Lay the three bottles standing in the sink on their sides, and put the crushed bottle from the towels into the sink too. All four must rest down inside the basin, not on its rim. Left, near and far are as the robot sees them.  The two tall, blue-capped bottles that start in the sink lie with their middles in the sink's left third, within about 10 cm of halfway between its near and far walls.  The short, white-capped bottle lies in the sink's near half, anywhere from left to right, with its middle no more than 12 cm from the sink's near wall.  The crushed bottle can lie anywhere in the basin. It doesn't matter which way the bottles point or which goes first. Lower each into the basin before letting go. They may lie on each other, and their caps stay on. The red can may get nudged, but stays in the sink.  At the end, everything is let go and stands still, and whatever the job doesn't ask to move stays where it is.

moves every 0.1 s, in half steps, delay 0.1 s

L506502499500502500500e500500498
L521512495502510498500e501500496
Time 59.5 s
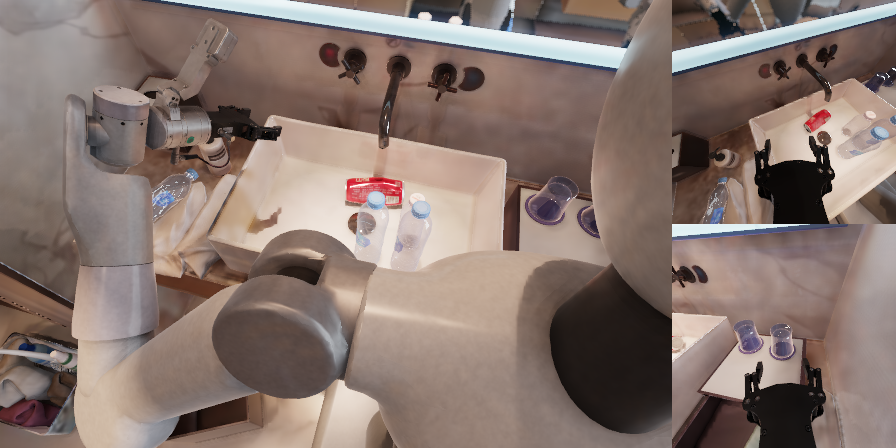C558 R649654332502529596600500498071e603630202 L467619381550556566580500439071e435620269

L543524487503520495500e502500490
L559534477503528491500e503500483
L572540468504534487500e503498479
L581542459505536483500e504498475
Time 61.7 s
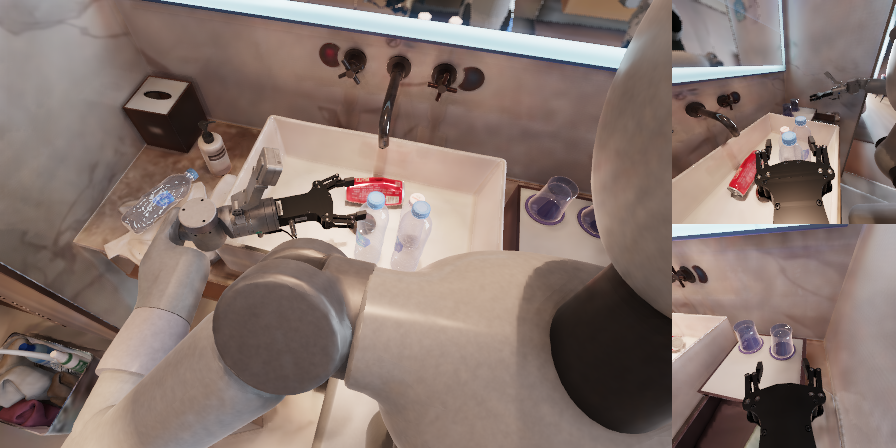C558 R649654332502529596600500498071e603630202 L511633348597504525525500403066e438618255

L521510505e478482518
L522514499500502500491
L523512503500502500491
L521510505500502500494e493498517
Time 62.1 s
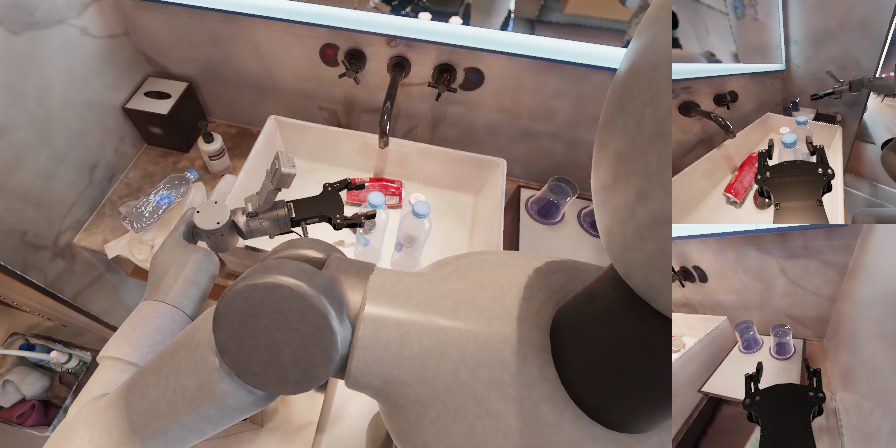C558 R649654332502529596600500498071e603630202 L516636349597503525525500403055e435617258

L519508505e490494516
L515508504
L513506504502500500495
L513506504502500500495
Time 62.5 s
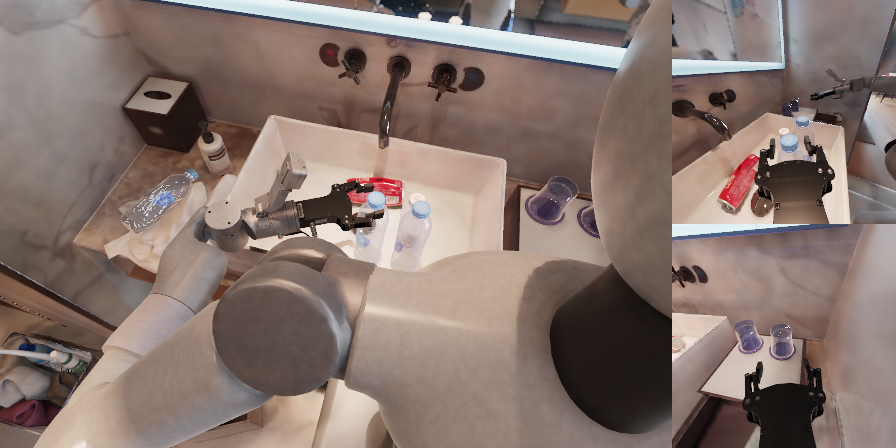C558 R649654332502529596600500498071e603630202 L519637350597503524524500403053e435617260

L513506504
L511504504
L507502503500500502460e495496505
L502500502500500502460e494494503
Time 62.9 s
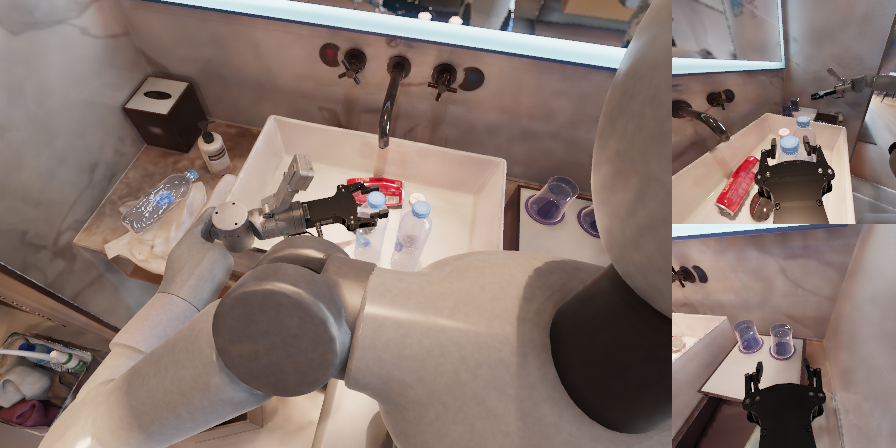C558 R649654332502529596600500498071e603630202 L521638350597504525525500403038e435618261

L502498498500500500463
L500498498500500500469
L500498500500500500469
L500498500500500500469
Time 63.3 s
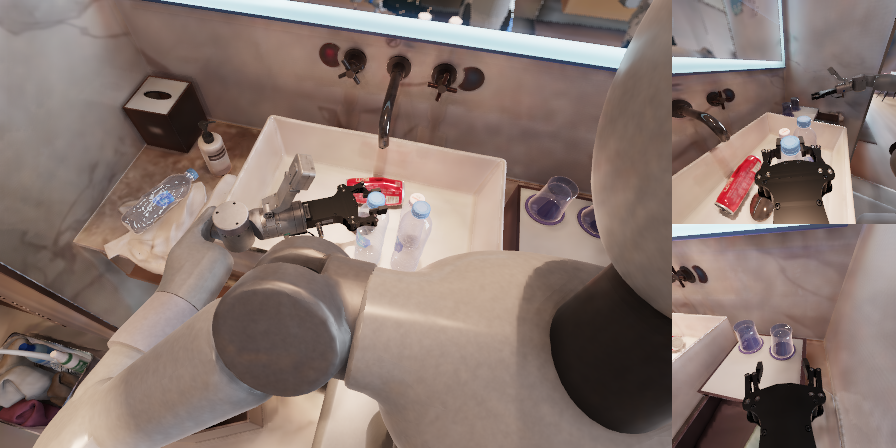C558 R649654332502529596600500498071e603630202 L521638350597504525525500403032e434617261

L500488500
L500476500
L500470500
L500472500
L500484500
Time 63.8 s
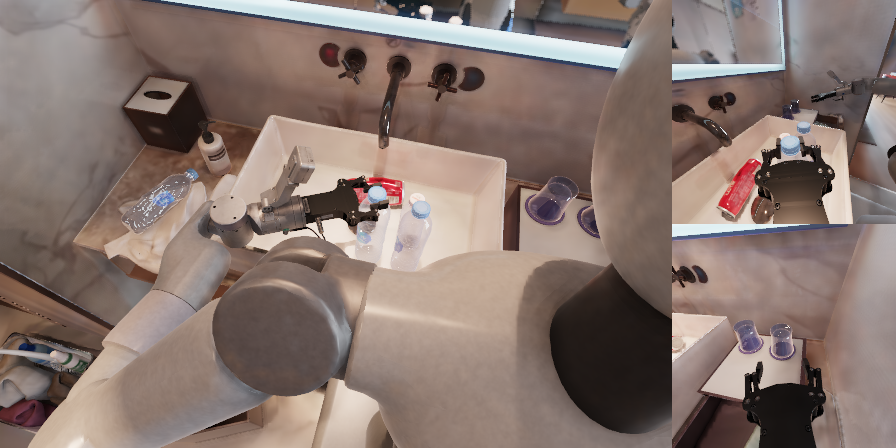C558 R649654332502529596600500498071e603630202 L521633350597504525525500403032e434616261

L500496500
hold
hold
L495500507506504513490
L490498514513510528490
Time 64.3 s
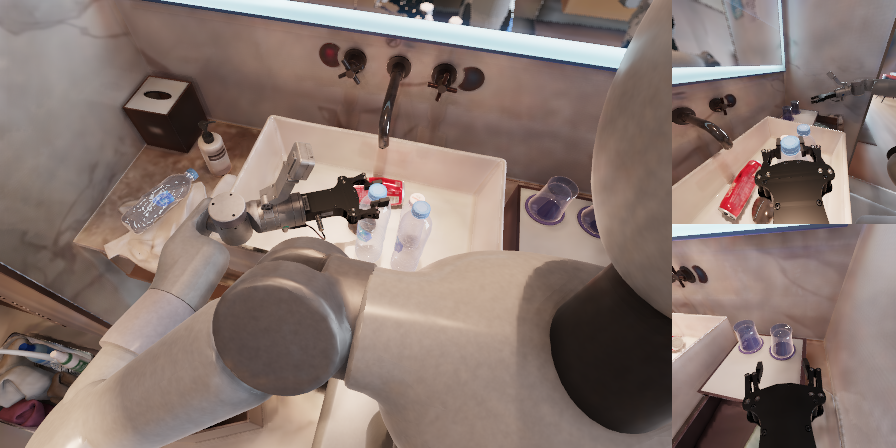C558 R649654332502529596600500498071e603630202 L521633350597507524524502403032e432614262

L488500516515512534490
L488502516517510534490
L490506516515510532490
L490508516515510530490
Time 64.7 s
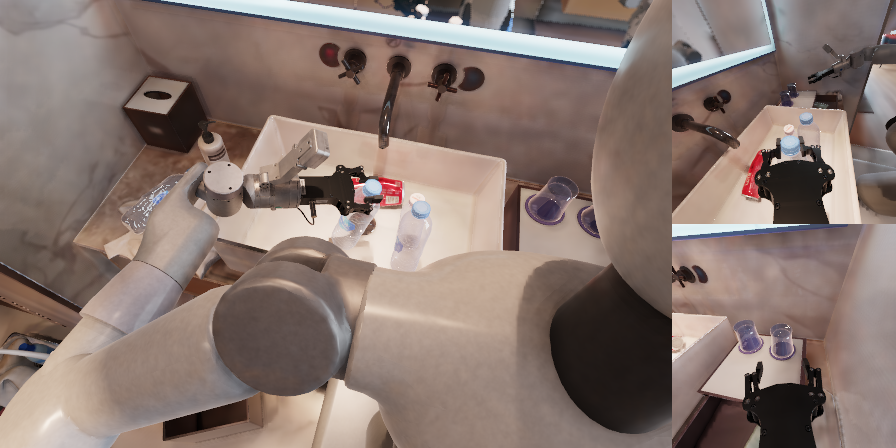C558 R649654332502529596600500498071e603630202 L519634353595526519515515402032e428609268

L490512516515510530490
L490516516513510528490
L490518516512510526490
L490522514512508524490
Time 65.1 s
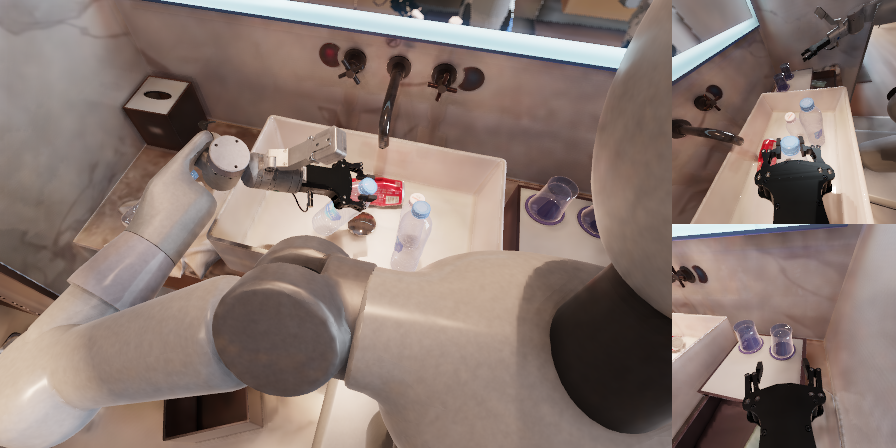C558 R649654332502529596600500498071e603630202 L516638357588546515502528404032e424603276

L492524511510506523490
L494524511509508521490
L494524511509508519490
L492524511507506519490
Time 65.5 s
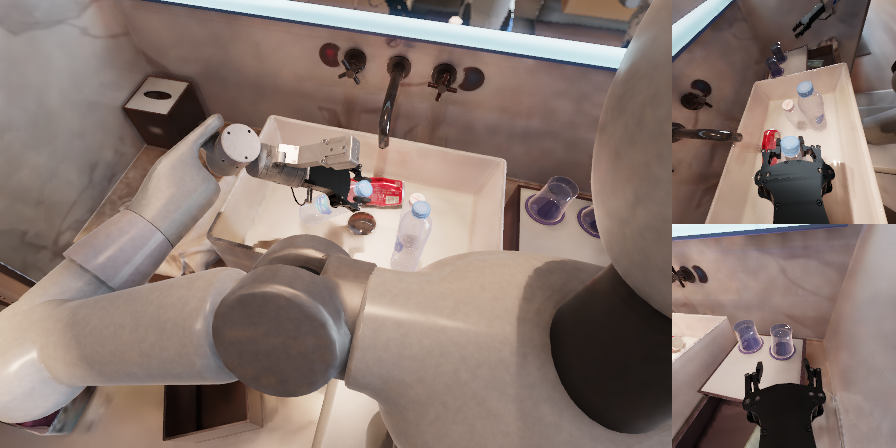C558 R649654332502529596600500498071e603630202 L514643359580558514492534406032e423598282

L492524511507506519490
L492526511509508519490
L491526509509508517490
L493524509507506517490
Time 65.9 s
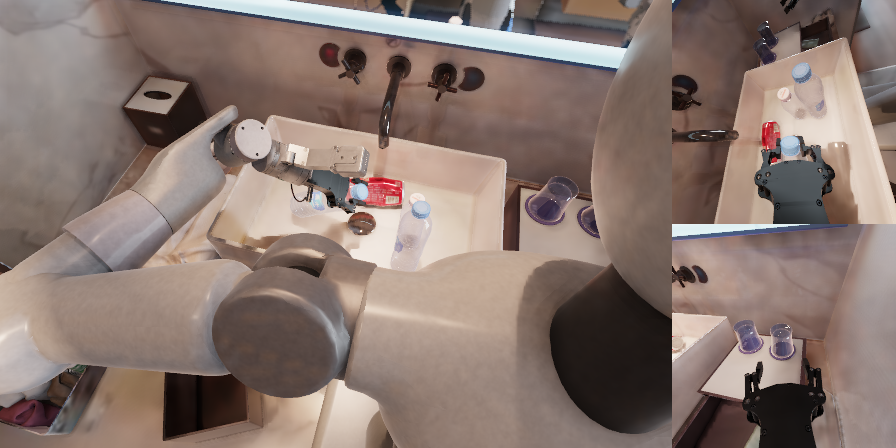C558 R649654332502529596600500498071e603630202 L513648361573567514484537409032e422593287

L494526511507506519490
L492526511507508519490
L491524509507508517490
L490526512509508519490
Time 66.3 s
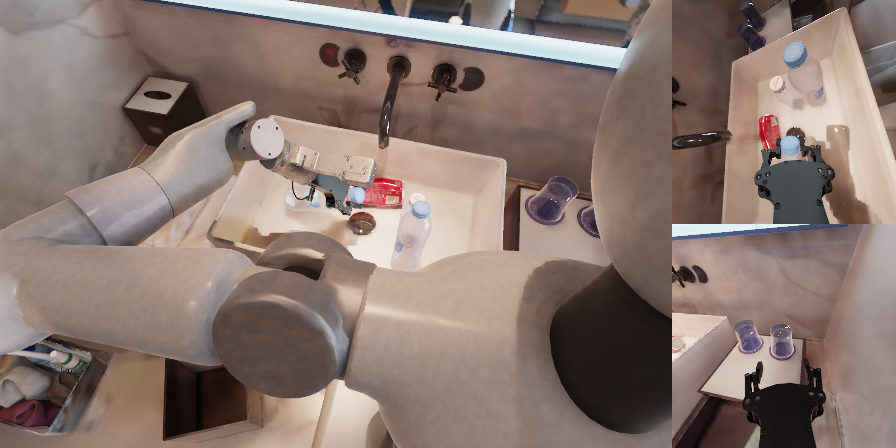C558 R649654332502529596600500498071e603630202 L512653363565575514475539411032e422584294

L489526510507508519490
L489526508505508519490
L487530508505508519490
L489530506505508519490
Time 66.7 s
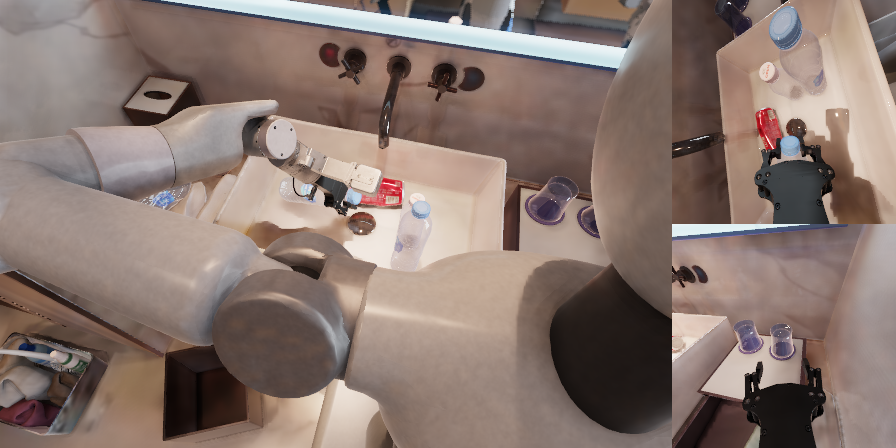C558 R649654332502529596600500498071e603630202 L510659366555582516464540416032e425567306

L489528508507508517490
L491528509507508517490
L489528510505506517490
L489528510505506517490e517498528
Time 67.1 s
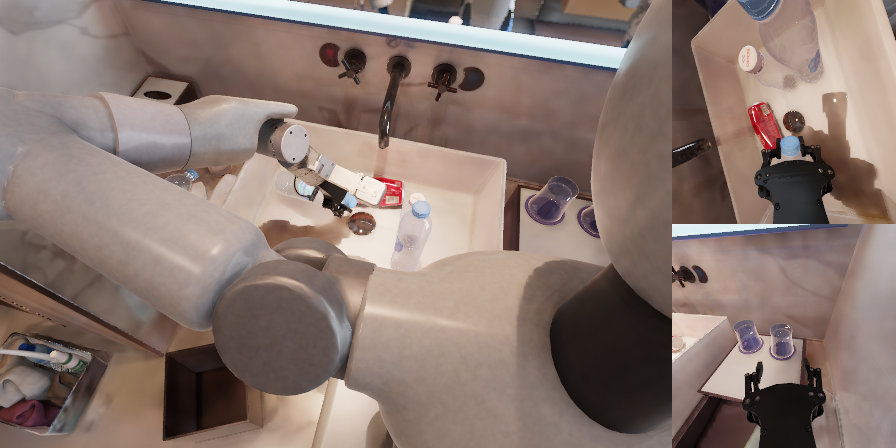C558 R649654332502529596600500498071e603630202 L508664367546587517456539419032e429561313

L491526509506506515490e512508522
L493526507504506514490
L491528509504506515490
L490528512506506515490e514512522
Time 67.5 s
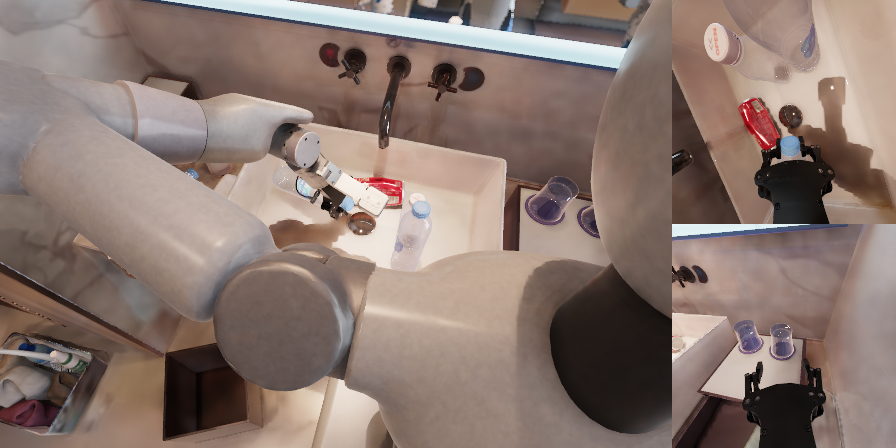C558 R649654332502529596600500498071e603630202 L506669369537591519448537423032e433560318

L491526509504506514490e506520515
L493526507504504512490
L493528509504506512490
L493528507504506512490
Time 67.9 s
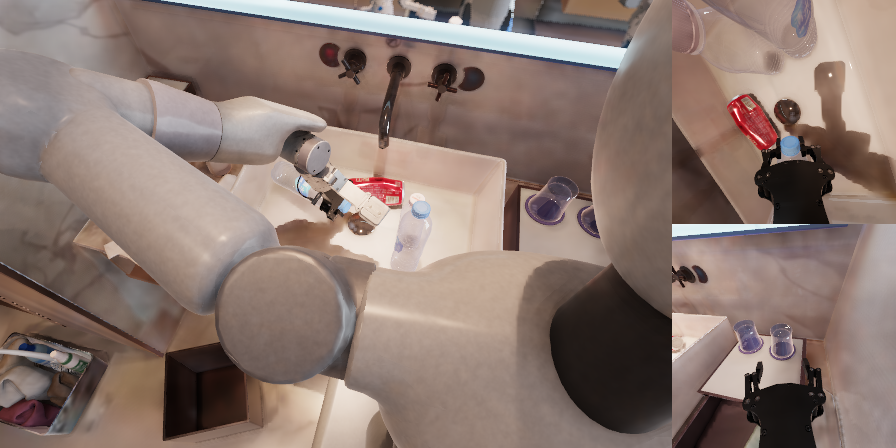C558 R649654332502529596600500498071e603630202 L504675371529594521442534426032e436562323

L493526509504504512490e504526512
L495526505503502508490e497534507
L496530503503500504490
L496530503501502506490
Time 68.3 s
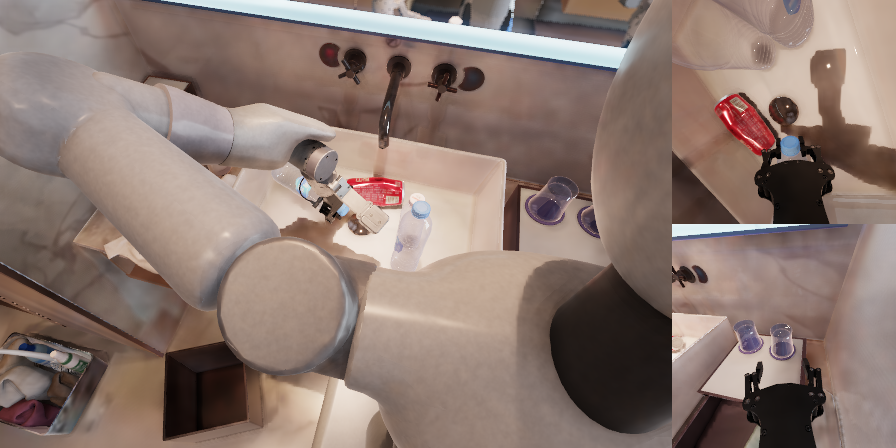C558 R649654332502529596600500498071e603630202 L503681373523595523438532429032e438566326

L497528505501502506490
L499516504500502502516e501516504
L498504500500500500516e493514495
L498500500500498500513
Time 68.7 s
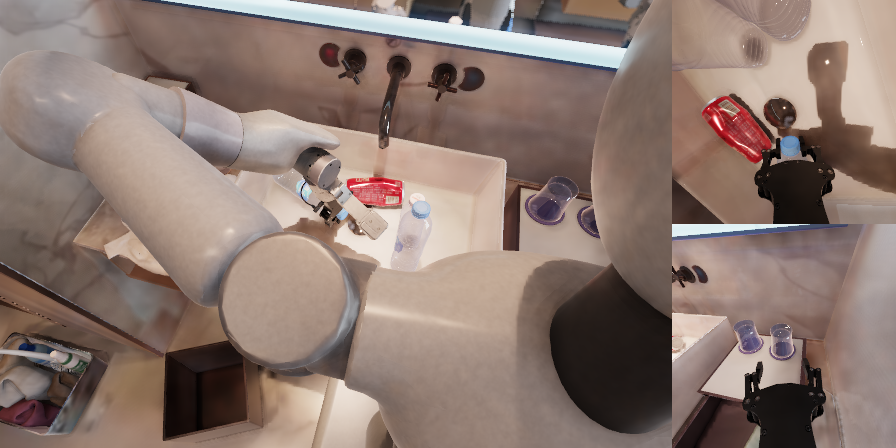C558 R649654332502529596600500498071e603630202 L503684373521595522436531430038e440567329

hold
hold
hold
hold
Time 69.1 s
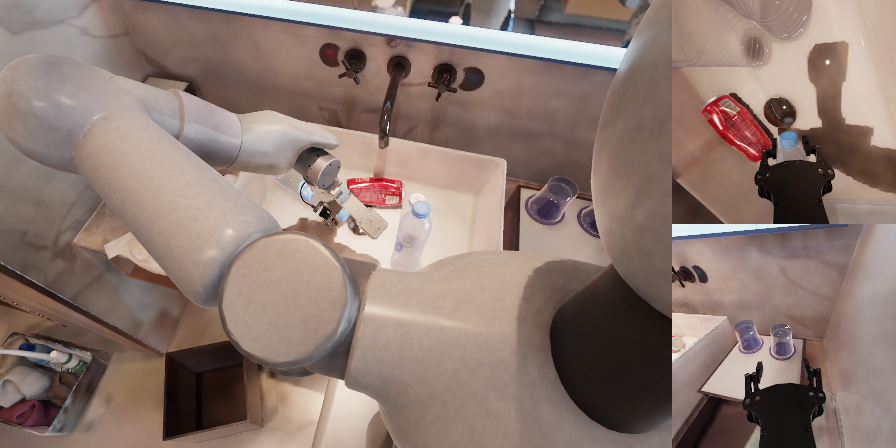C558 R649654332502529596600500498071e603630202 L503684373521595523436531429046e439568328

L500488500497498492524
L502476500494496487524
L499470506496492485515
L501468508495492481500
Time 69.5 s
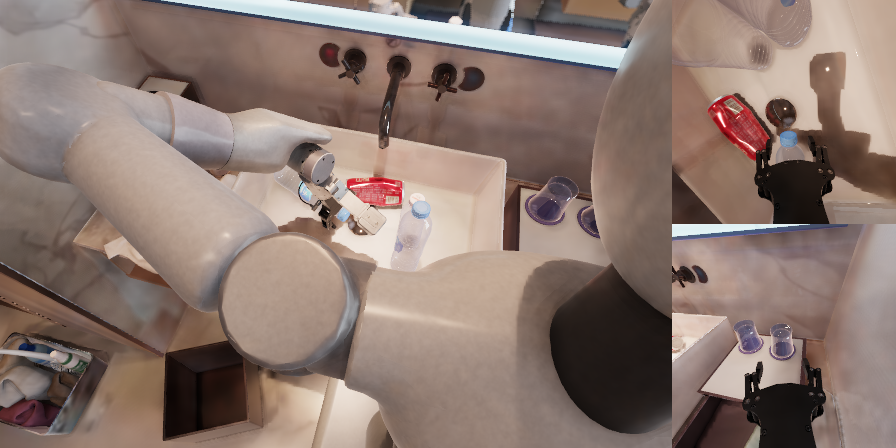C558 R649654332502529596600500498071e603630202 L503682372526594520439532427068e436568325

L499468506492490477500
L499468506490488473500
L499468506487486470500
L497468507489486467500
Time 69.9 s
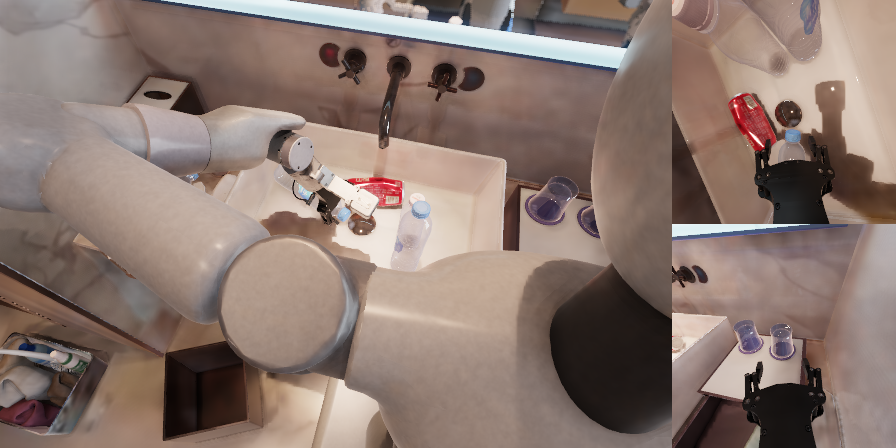C558 R649654332502529596600500498071e603630202 L504675372542590515451536420069e431570318

L497470507489486467500
L497470507487486470500
L497472505487488470500
L496472503487488470500
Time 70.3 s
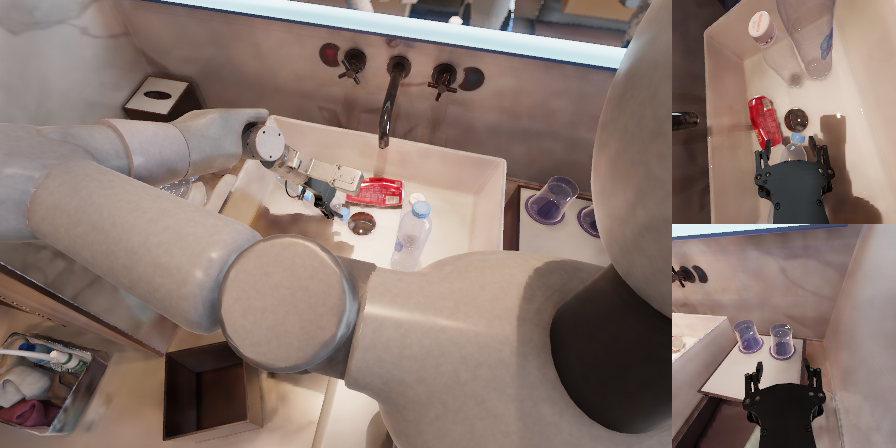C558 R649654332502529596600500498071e603630202 L505668373564576511470538412069e427572312

L494476503487486470500
L496474503487486468500
L496476501485488470500
L494484499488490478500e503494506
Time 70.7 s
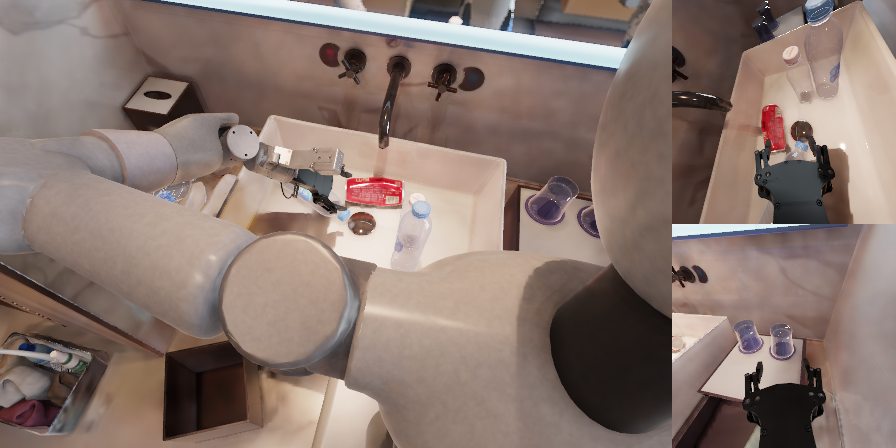C558 R649654332502529596600500498071e603630202 L505661373579560511487533407069e426573310

L494490499493492483500
L496492503497498492500
hold
hold
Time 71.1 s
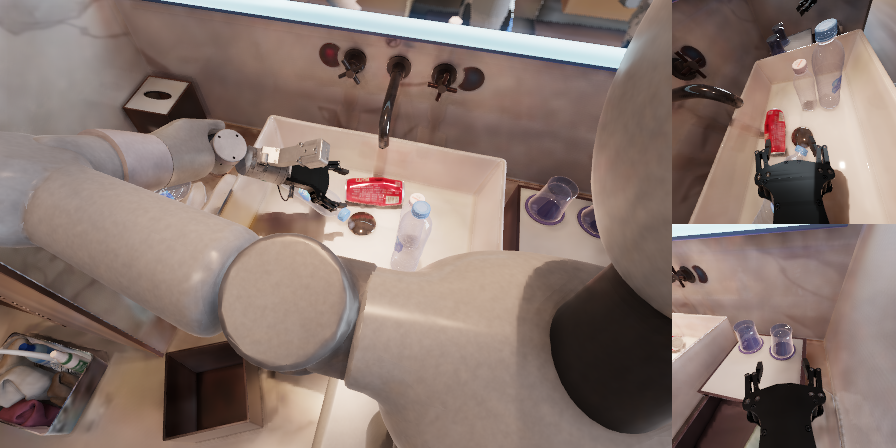C558 R649654332502529596600500498071e603630202 L505660373583554511492531405069e427573311

hold
hold
L499496492498496498500e494502489
L502484473492492489500e485506466
L516468449484488478500e475518441
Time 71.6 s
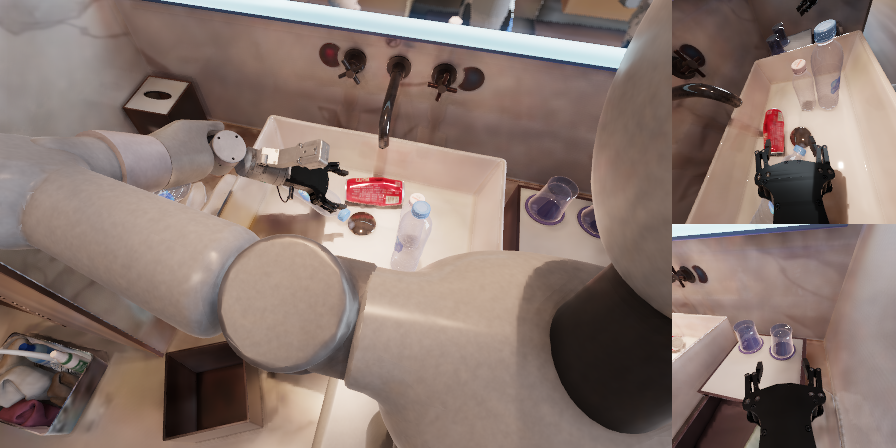C558 R649654332502529596600500498071e603630202 L505658370585552512496528404069e425574307

L541452427478486465500e471534421
L573432414476488453500e476554415
L595420408474494447500e485570419
L622390412478500439500e497586432
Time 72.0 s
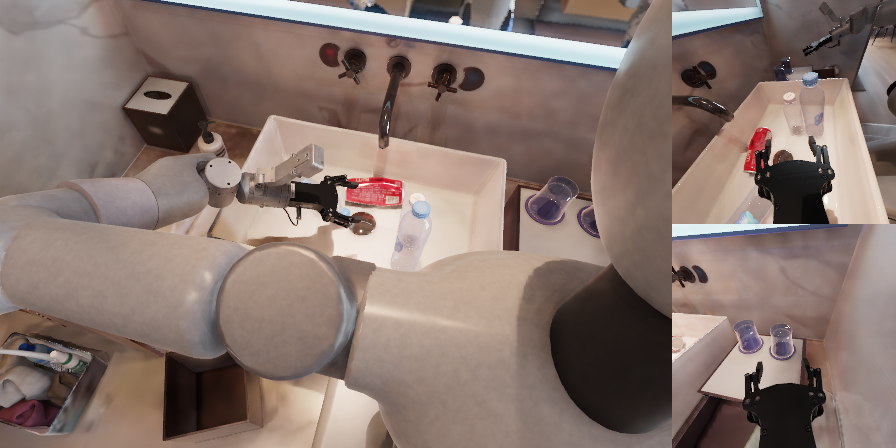C558 R649654332502529596600500498071e603630202 L514649356594533512508512401069e421580295

L607394433488506447500e505576455
L563430462493506469500e507548479
L526468486498504486500e503520493
L506492497
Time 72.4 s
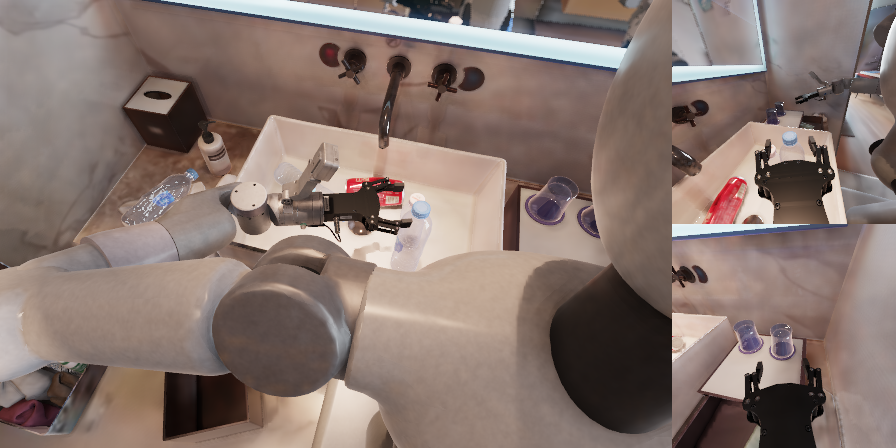C558 R649654332502529596600500498071e603630202 L532632344600504507507500400069e421593286

hold
hold
hold
L510504500500500500490
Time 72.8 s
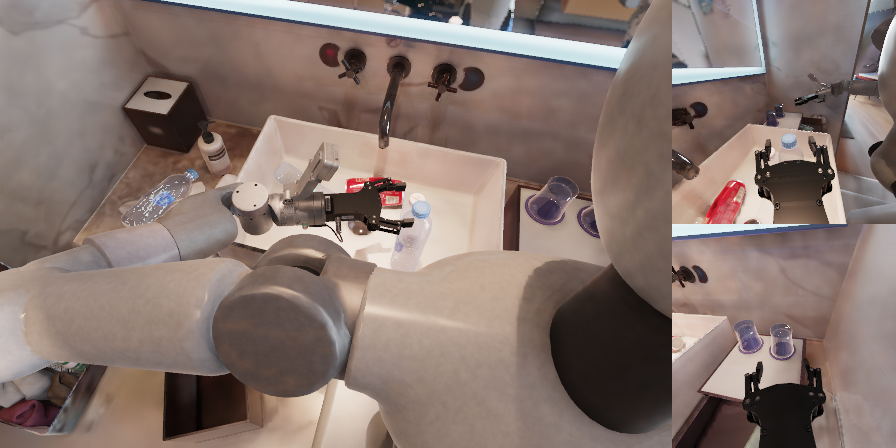C558 R649654332502529596600500498071e603630202 L532632344600503507507500400069e422595286

L520512501500500500490
L525514502500500500494
L523512504
L519510505500500500489
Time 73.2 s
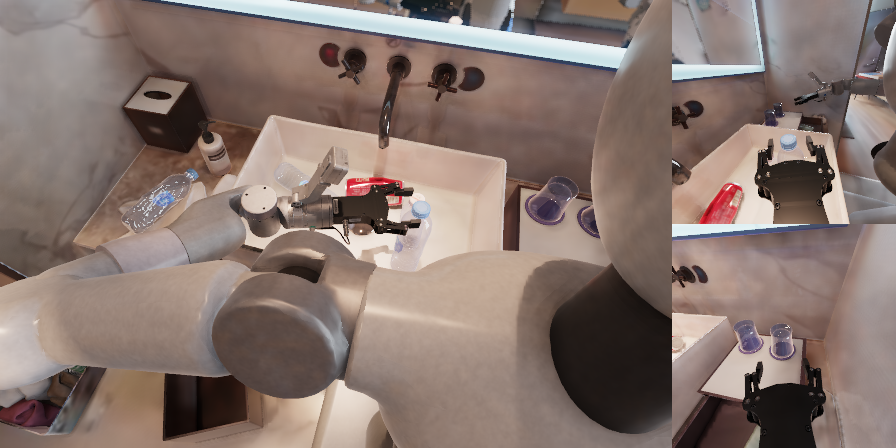C558 R649654332502529596600500498071e603630202 L535635344600504507507500400061e423599286

L517510503500500500489
L517510503500498500492
L517508503
L514508502
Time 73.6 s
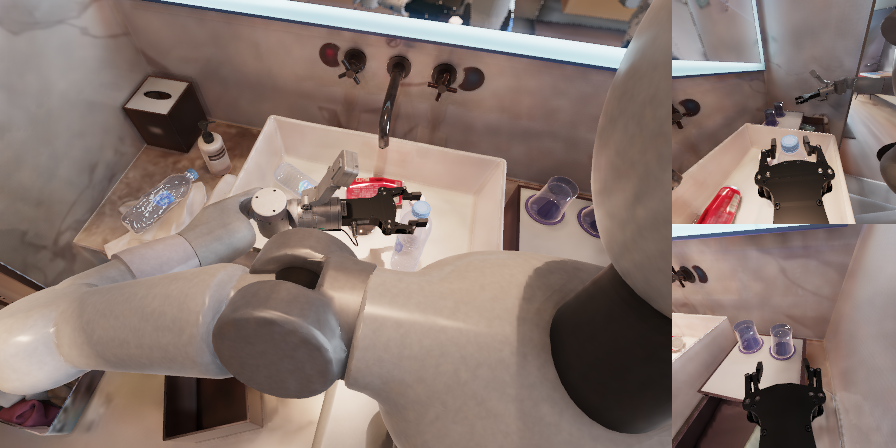C558 R649654332502529596600500498071e603630202 L539637344600504508508500400050e425604285

L512506502
L508504501
L502502502500500500460
L500502500500500500460
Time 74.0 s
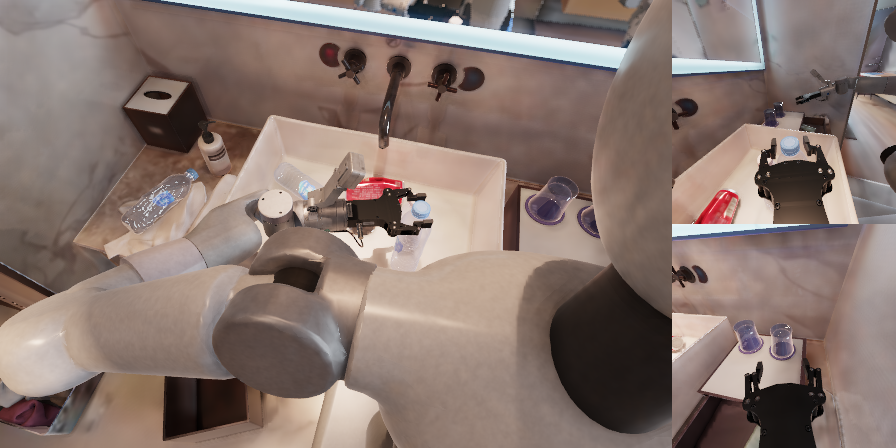C558 R649654332502529596600500498071e603630202 L541638344600503508508500400037e426607285

L500502500500500500463
L500502500500500500469
L500502500500500500469
L500502500500500500469
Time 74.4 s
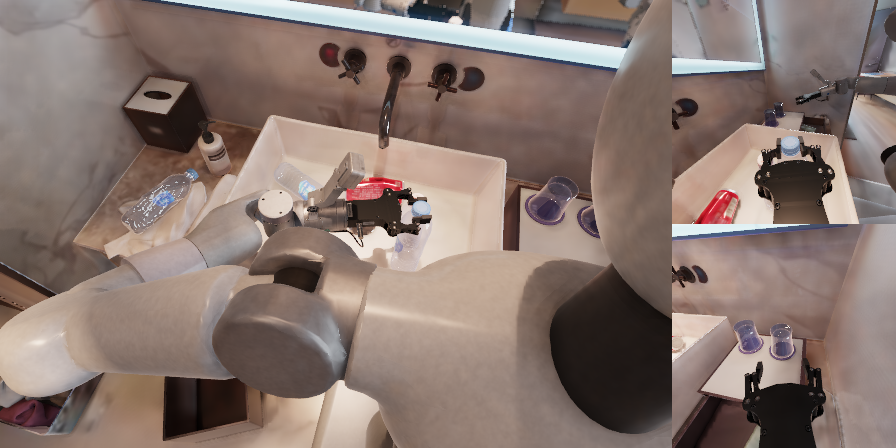C558 R649654332502529596600500498071e603630202 L541638345600503508508500400032e426606285

L500488500
L500476500
L500470500
L500472498
L500482500
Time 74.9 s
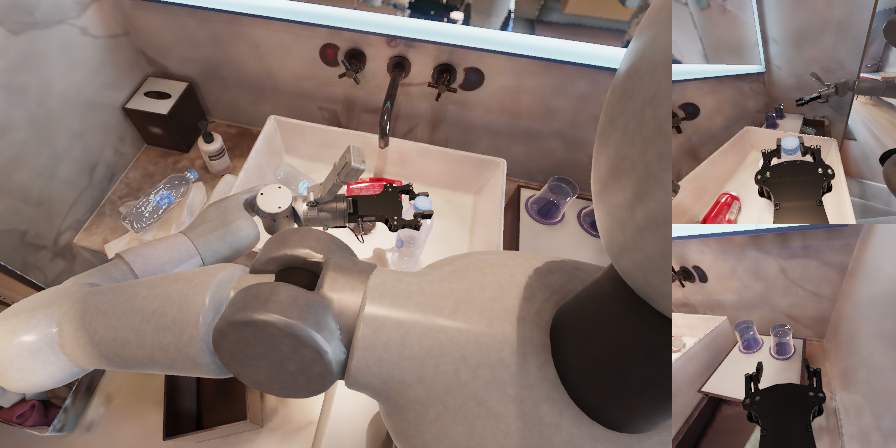C558 R649654332502529596600500498071e603630202 L541633345600503508508500400032e425604286

L502494500
hold
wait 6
L488504498502504514490
L477508496504508528490
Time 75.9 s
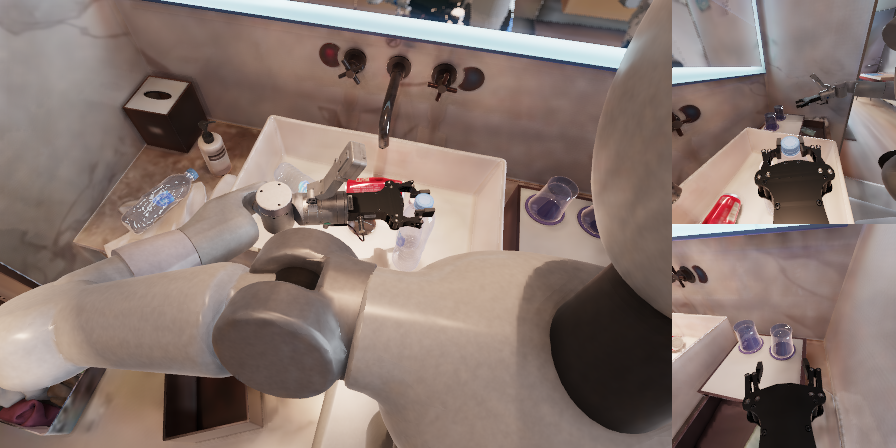C558 R649654332502529596600500498071e603630202 L540633345600507507507500400032e424599288

L472512492507510533490
L474514492507510533490
L474518492505510534490
L475520494505508532490
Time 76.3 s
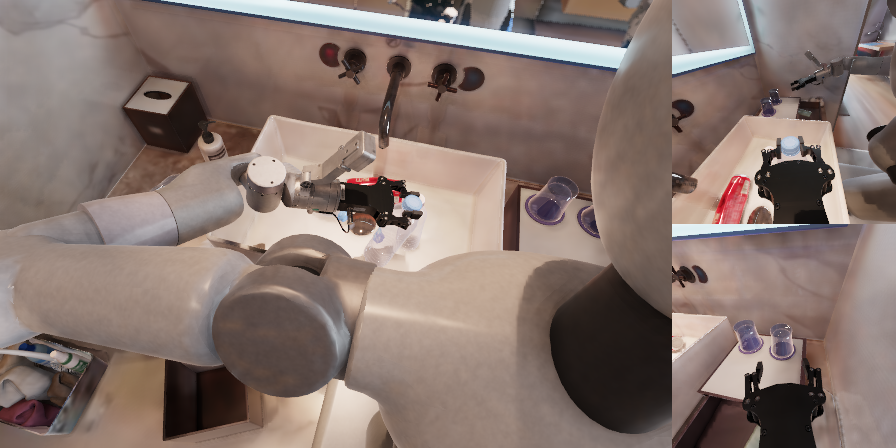C558 R649654332502529596600500498071e603630202 L535636343595531501499506400031e421586291

L476514500507506529490
L478512501506508527490
L480514503506508525490
L478518503506508527490
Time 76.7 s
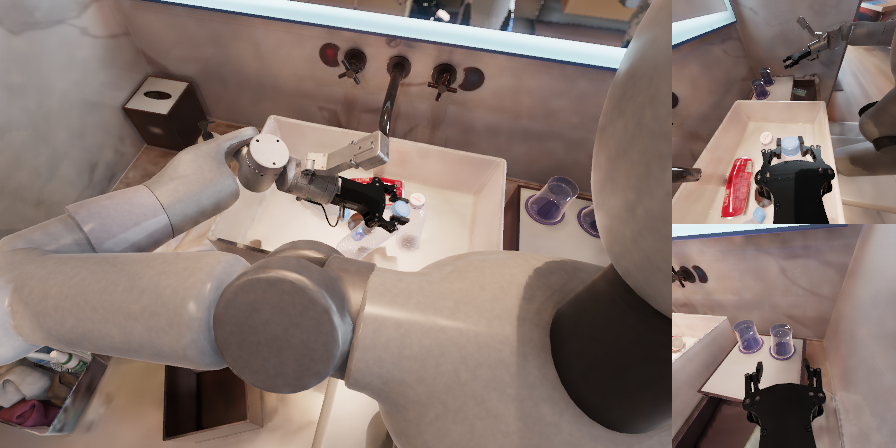C558 R649654332502529596600500498071e603630202 L530639344586550498492510401031e421585290

L480520503506510525490
L483520505508510523490
L481520507508508523490
L481520507505508521490
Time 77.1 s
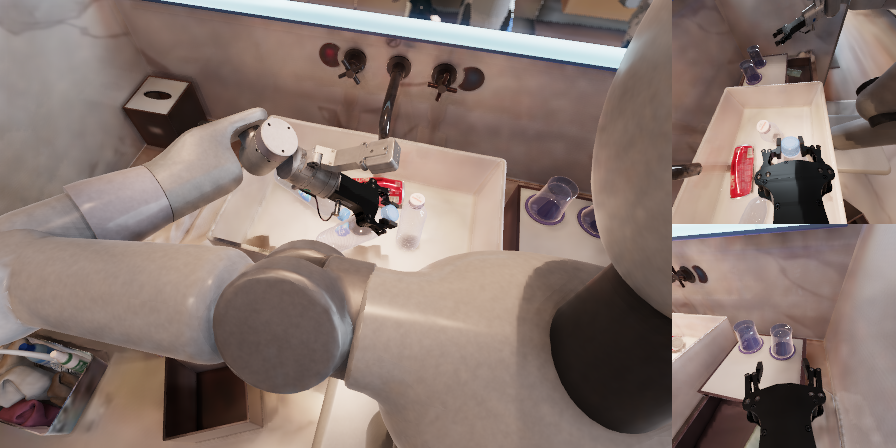C558 R649654332502529596600500498071e603630202 L526644344576565496484512402031e421581294

L483520507505508521490
L483522509507506521490
L483522509507508521490
L483522507505508519490
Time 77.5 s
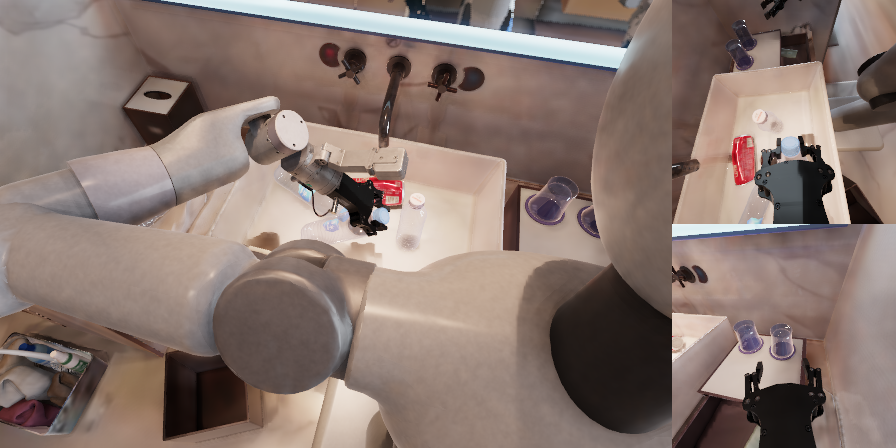C558 R649654332502529596600500498071e603630202 L522648346565576495477513404031e422576299

L483522507505506519490
L481524505505506519490
L482526501505508519490
L482526501505508519490
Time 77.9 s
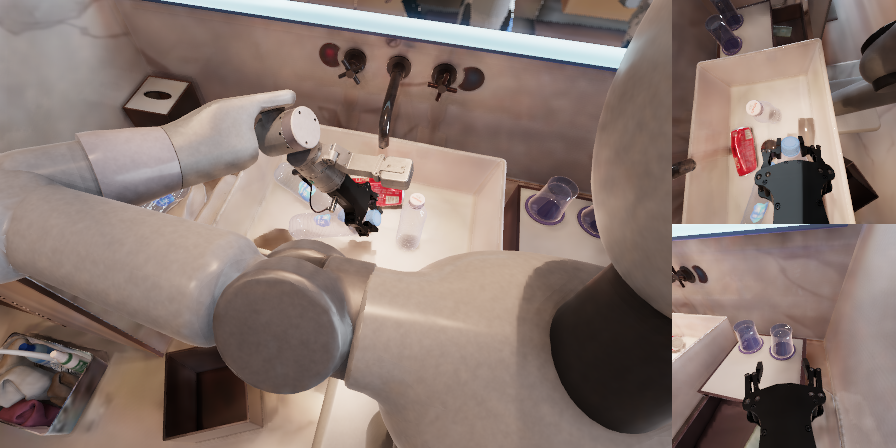C558 R649654332502529596600500498071e603630202 L518653347554584496471514405031e424570305

L482524501503508518490
L482526501503506518490
L480528503503506518490
L482526501503508518490
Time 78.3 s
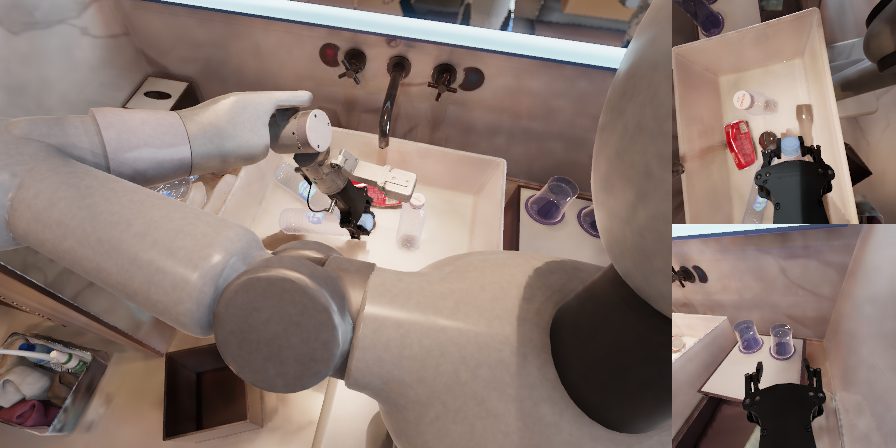C558 R649654332502529596600500498071e603630202 L515658348542590496465512407031e427565310

L482526503505506517490
L482526501502506516490
L484526499501508516490
L482528503503506518490
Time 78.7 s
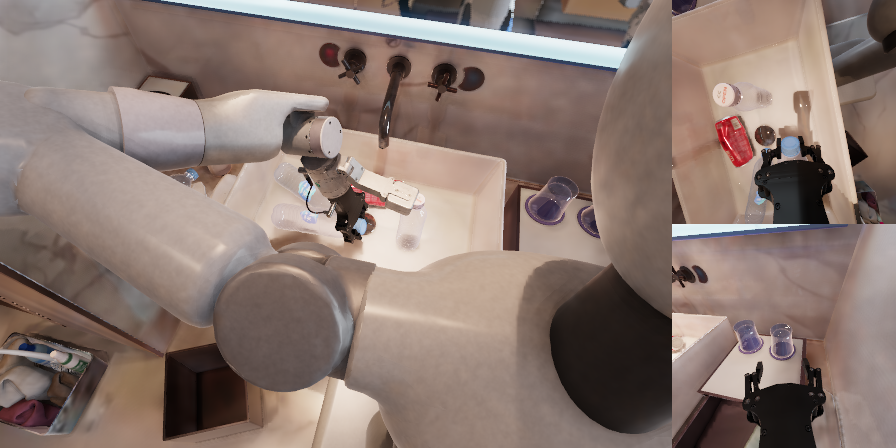C558 R649654332502529596600500498071e603630202 L511663349531595496459510409031e431562316

L482526503502506516490e511504520
L484524501502508514490e509512517
L486526502502506512490
L484526502502506514490
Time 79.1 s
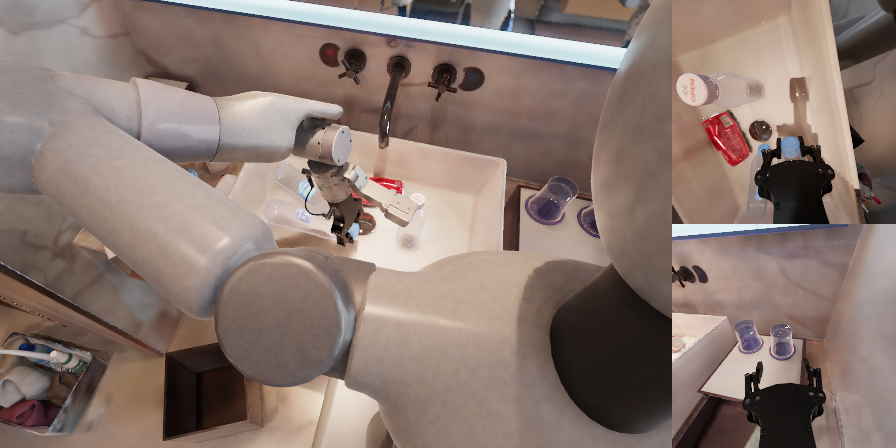C558 R649654332502529596600500498071e603630202 L508667349522598497455508411031e434561320

L485526504502506514490
L486526504502506514490e513516520
L486528504502506514490e509524519
L488528500500506510490
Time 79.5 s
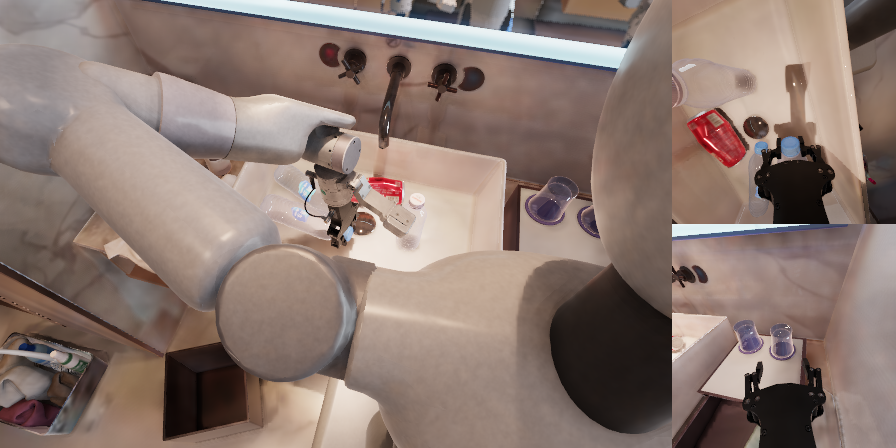C558 R649654332502529596600500498071e603630202 L505673351511599499450505414031e438562326

L486526502500506512490
L488526504502506510490
L490528504502506510490e508522515
L488530502500504510490e508528515
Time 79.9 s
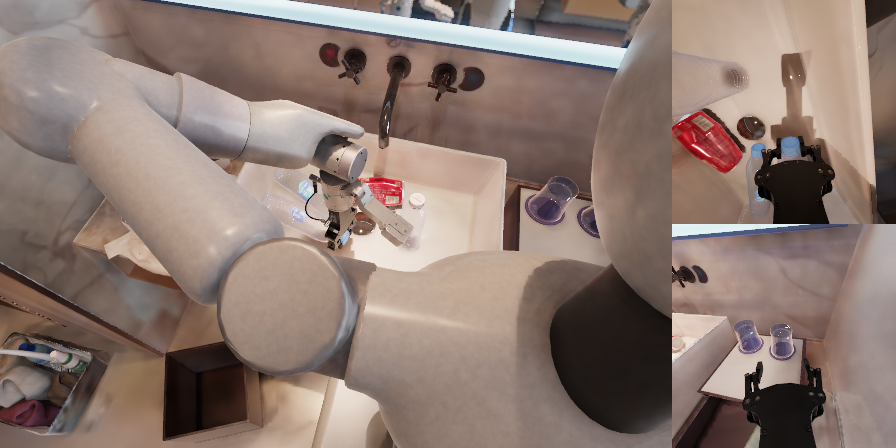C558 R649654332502529596600500498071e603630202 L502678352503600500446502416031e441564329

L494528499499504506490
L494528501
L498528500
L498518498500500502517
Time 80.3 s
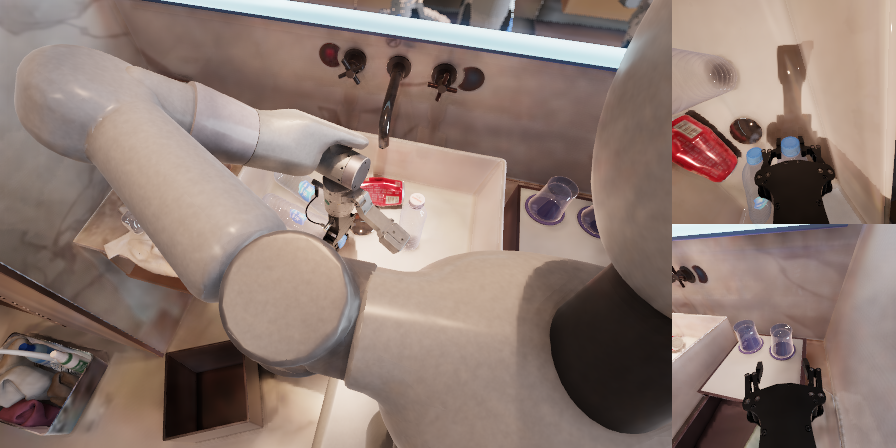C558 R649654332502529596600500498071e603630202 L501683352501600500445501417031e443567332

L500508498500500502517
L500502498500500500514
hold
hold
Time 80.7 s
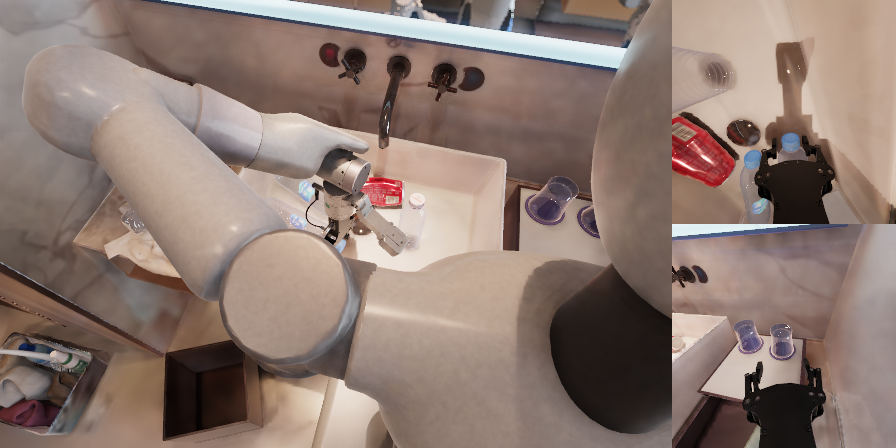C558 R649654332502529596600500498071e603630202 L501684352500600500445500417047e443568332

hold
hold
L500490500497500492524
L502478500494496487524
L499470504496494485515
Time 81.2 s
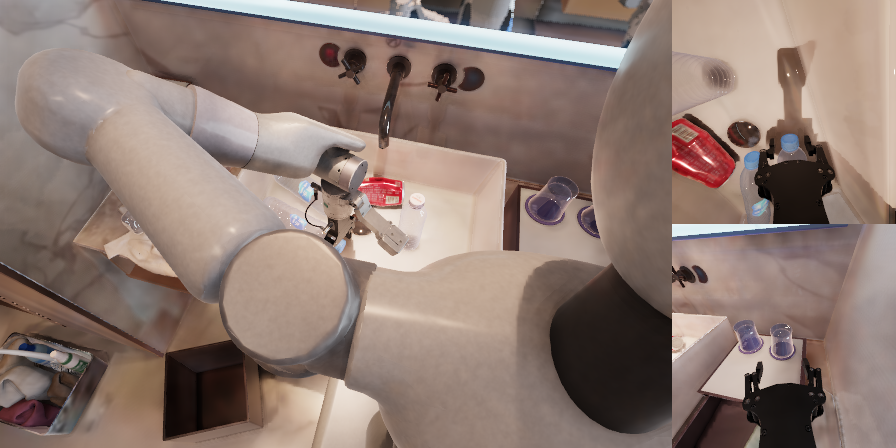C558 R649654332502529596600500498071e603630202 L501682351505600498445501416067e440568329

L501470504495492479500
L500470502492492477500
L498470502490490473500
L499470504489488467500
